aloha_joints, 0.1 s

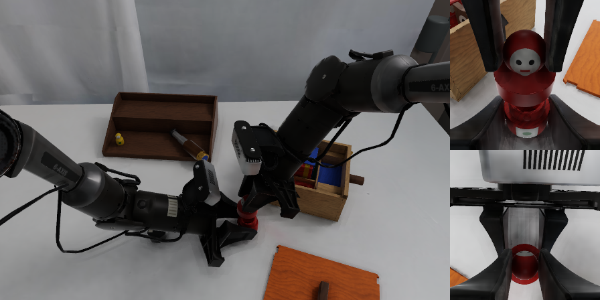R joints 6 117 -80 35 58 -98, 333 -41 86, -10 48 -87, 98 20 -1, 22. L joints -18 131 -57 66 -53 -23, 331 -38 22, 16 -88 -44, -98 -18 1, 37. Camera 16 -10 485, 74 1 -67, 1 -100 -1
[-0.318, 2.289, -1.002, 1.152, -0.922, -0.397, 0.37, 0.112, 2.046, -1.400, 0.614, 1.005, -1.709, 0.22]

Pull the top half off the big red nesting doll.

[-0.315, 2.284, -1.004, 1.166, -0.907, -0.415, 0.00, 0.113, 2.042, -1.404, 0.610, 1.011, -1.702, 0.00]
